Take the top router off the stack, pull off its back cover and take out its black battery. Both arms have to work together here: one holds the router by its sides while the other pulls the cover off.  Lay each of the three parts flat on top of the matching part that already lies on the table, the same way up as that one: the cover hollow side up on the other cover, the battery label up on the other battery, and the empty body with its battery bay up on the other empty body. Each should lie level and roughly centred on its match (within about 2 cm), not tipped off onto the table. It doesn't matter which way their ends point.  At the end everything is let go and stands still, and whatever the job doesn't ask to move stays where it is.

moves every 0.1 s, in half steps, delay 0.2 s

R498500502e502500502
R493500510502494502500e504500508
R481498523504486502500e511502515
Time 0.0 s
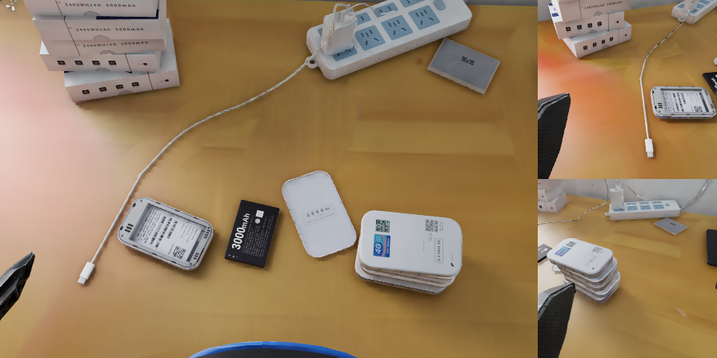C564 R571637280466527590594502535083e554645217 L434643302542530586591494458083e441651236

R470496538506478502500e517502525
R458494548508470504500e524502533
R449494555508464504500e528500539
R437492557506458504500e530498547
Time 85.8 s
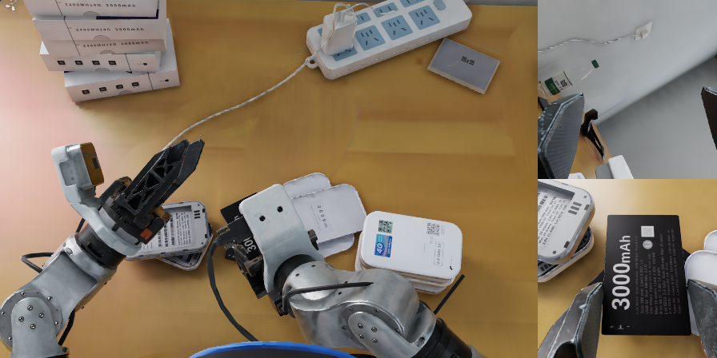C564 R495676315464569563587501549048e546646262 L481634323568460562497414448066e451654251

R508500510
R508498508
R508498508
R508498508
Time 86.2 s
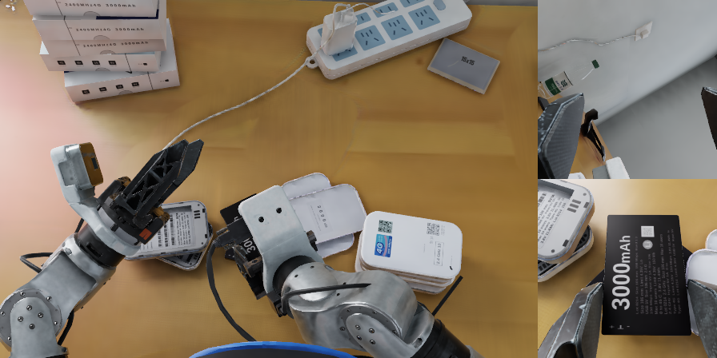C564 R495676315464569563587501549048e546646262 L481634323568460562497414448066e450654251

R504498506
R502498504
hold
hold
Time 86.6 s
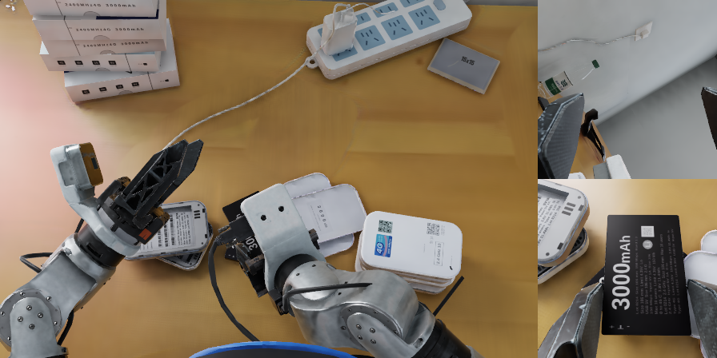C564 R495676316465569564588500548048e546646262 L481634323568460562497414448066e450654251

hold
R498504500
R498508500
R498510500
R496512498
R496512498
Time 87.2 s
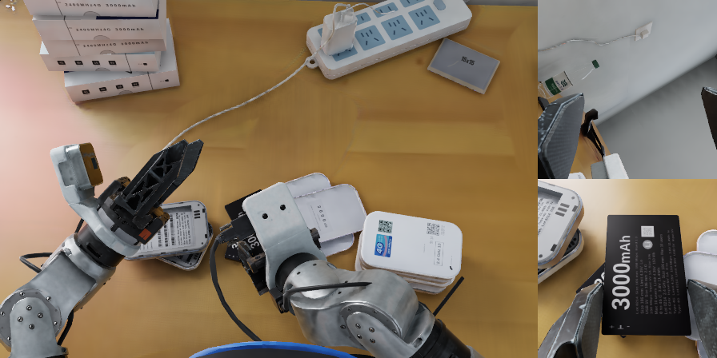C564 R496677317466568564588500547048e546646262 L481634323568460562497414448066e450654251

R496512498
R496512496
R496512496
R494512498
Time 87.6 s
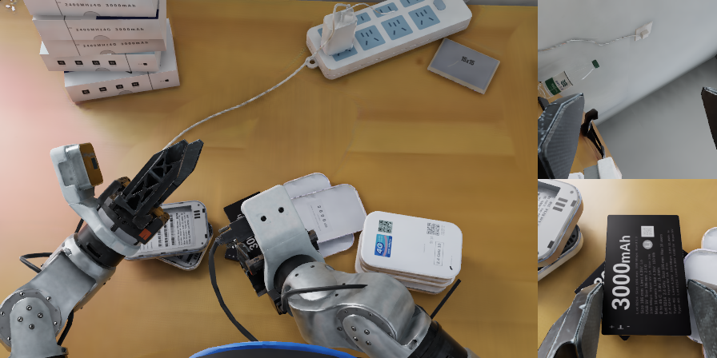C564 R495679317466568564588500547048e546647261 L481634323568460562497414448066e450654251

R494512498502498502490
R496512498
R498506498
hold
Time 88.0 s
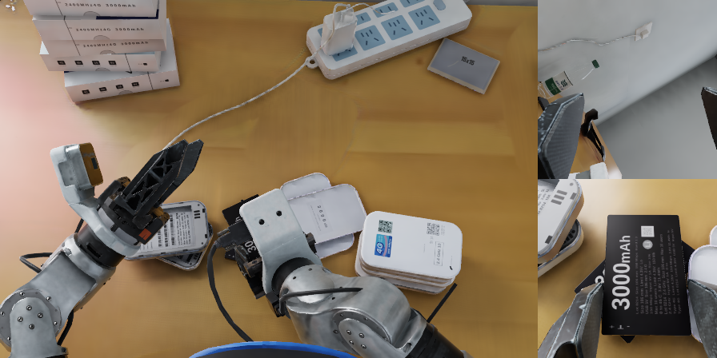C564 R495680317465568565588500547048e546647261 L481634323568460562497414448066e450654251

hold
hold
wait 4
R500500500500500500514
R500500500500500500508
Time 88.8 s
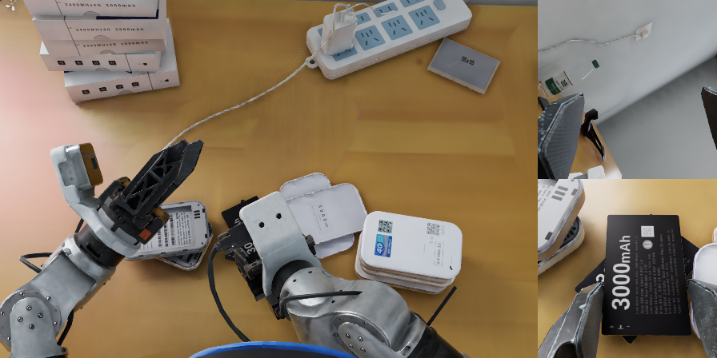C564 R494681317465568565588500547048e546647261 L481634323568460562497414448066e450654251

R500500500500500500505
hold
hold
hold
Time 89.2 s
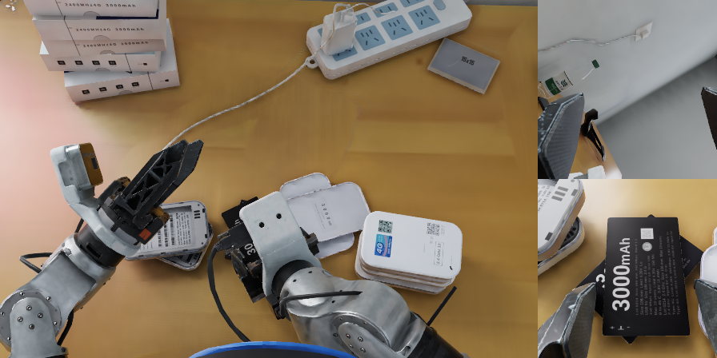C564 R494681317465568565588500547057e546647261 L481634323568460562497414448066e450654251

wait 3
R500476498
R502454496
R517426487
R531412478
R543402470
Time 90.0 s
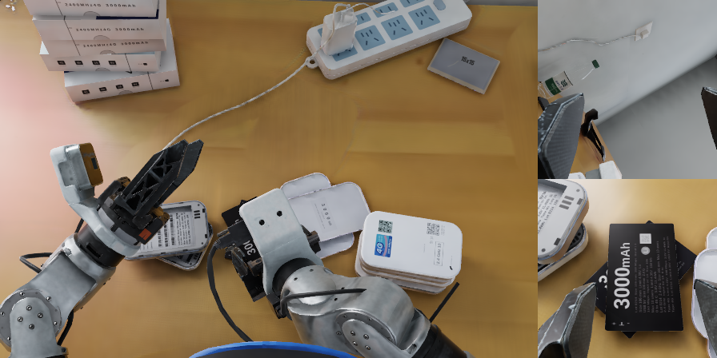C564 R495677316465568565588500547057e546647261 L481634323568460562497414448066e450654251

R552404465
R535438474
R513470485e510492507
R500492496e508494508
